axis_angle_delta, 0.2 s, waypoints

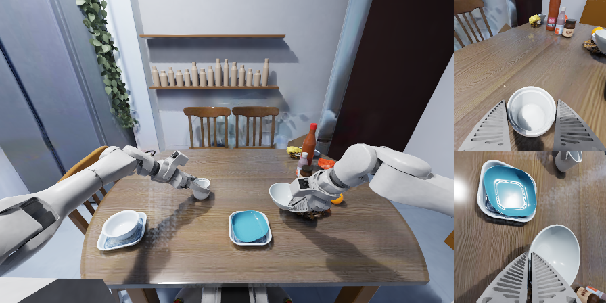R 262 -214 92, 44 24 -87, 88 6 46, 4. L 431 146 60, 44 -61 -66, -81 -59 1, 96. Base. Camera -242 24 592, 88 0 -47, 0 -100 0

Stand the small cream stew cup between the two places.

right position: 0.0 0.0 0.0; rotation: 0.59 0.80 0.08 0.1; gripper: 0.0
left position: -0.1 0.0 -0.1; gripper: 5.5
base: 0.0 0.0 0.0
